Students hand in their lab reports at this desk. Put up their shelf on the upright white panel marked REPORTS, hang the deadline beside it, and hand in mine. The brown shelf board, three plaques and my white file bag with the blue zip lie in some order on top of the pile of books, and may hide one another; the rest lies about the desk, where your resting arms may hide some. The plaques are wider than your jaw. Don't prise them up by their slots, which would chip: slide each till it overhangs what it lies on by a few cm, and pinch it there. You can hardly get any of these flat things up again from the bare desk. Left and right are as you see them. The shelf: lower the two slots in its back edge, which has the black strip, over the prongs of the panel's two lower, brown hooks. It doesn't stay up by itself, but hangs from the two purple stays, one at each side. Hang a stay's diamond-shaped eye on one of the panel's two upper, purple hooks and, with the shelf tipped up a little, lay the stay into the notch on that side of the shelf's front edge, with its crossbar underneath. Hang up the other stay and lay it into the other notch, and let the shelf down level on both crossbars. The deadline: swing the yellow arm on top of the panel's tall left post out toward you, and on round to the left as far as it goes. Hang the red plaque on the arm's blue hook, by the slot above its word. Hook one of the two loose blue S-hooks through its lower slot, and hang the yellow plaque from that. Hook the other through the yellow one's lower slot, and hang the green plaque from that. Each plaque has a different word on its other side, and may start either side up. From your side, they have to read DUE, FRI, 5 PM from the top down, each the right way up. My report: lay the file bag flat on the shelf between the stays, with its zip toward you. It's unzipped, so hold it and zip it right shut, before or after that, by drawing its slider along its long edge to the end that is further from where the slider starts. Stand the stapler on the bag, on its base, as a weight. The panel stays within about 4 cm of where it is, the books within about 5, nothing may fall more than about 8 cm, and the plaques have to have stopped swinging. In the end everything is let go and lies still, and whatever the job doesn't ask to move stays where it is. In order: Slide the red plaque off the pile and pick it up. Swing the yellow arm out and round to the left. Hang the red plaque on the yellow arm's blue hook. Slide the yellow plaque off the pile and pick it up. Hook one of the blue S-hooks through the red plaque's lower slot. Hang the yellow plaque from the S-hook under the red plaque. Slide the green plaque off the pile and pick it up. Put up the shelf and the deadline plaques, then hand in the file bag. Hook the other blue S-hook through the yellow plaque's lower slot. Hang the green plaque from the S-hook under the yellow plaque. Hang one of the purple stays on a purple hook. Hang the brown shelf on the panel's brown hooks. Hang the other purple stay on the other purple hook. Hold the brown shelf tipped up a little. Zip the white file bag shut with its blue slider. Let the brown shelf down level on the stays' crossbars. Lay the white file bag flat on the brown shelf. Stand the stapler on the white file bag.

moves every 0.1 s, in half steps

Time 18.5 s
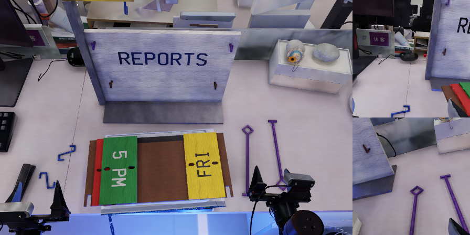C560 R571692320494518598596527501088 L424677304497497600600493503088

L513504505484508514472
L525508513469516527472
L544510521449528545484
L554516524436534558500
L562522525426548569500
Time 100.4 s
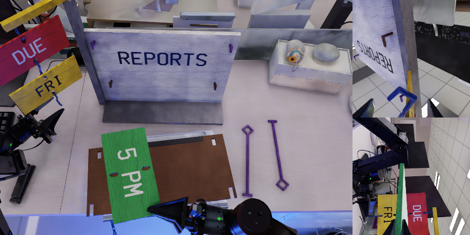C560 R491647283401492513508400499005 L418690368572488568431491572050

R478408484488484501496 L455492453492500499490
R485428492480488502496 L461482452487502495490
R493464509466496502496 L468474444470504481494
R500482518457502504496 L468472438453504469500
R508506535435510507496 L479468435448506462489
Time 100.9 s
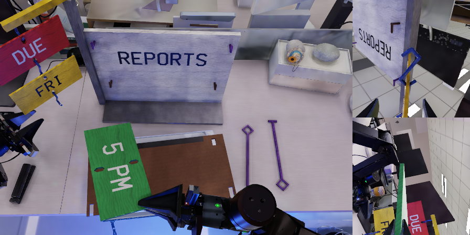C560 R489634283401490509511403521005 L408686355571494570432516571039

R515518548418514511496 L489470434446508460489
R521530565397520521496 L517472431452510463494
R526534573382522528496 L536470429458512463500
R528534577375524539496 L567462423460514464500
R530532578374524547496 L586454415460516462500
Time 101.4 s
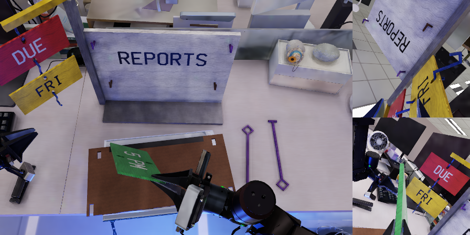C560 R494643298406490534534453581005 L415678338575497566448558563031

R530534578377522555496 L604450414456518459500
R530534580379522562496 L611454417452520457500
R530532578384522570496 L618456430446520456500
R530532578387524577496 L621460442442518456500
R532530578395522583496 L619468458440514455500
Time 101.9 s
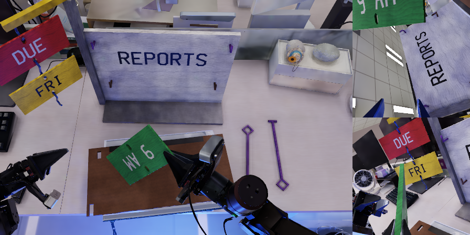C560 R500653316420490560547552572005 L444665319585494553480589542031

R532530578398522588496 L618476470440514459500
R531528570413520585496 L594484484449510466500
R528524561423520582496 L573490490458508475500
R521516547443516564496 L536498498475502485500
R516510536458512552496 L512500501488500495500
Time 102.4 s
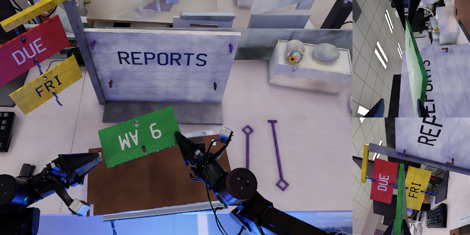C560 R506660330436491577509598519005 L462662315588493547500599514031

R510502519477506530496
R505496509491504513496
R502492502
R502494502
R502494502
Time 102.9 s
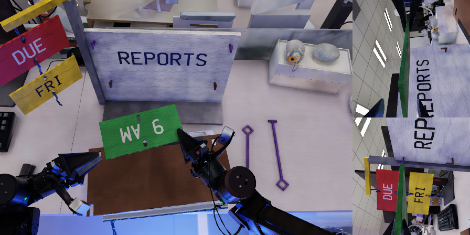C560 R507660332439491579500599511005 L462662315588493548501599513031

R502494502
R502496502
hold
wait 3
L521496510500498500500
L542490523
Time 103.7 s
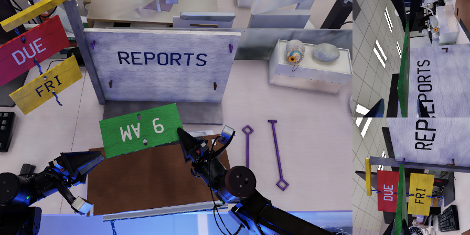C560 R507660332439491579500599511005 L465661316587493548501599513031

L549490529498494500500
L545494529498494500500
L524498519
L507502509
L500502502500498502470
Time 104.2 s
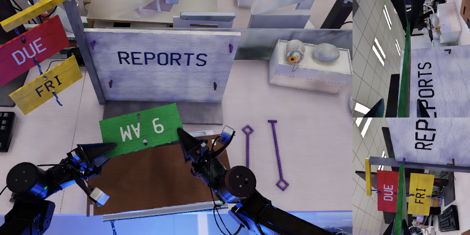C560 R507660332439491579500599511005 L472660320586493550500599512024

L502502500500500500470
L500500500502500500483
hold
hold
hold
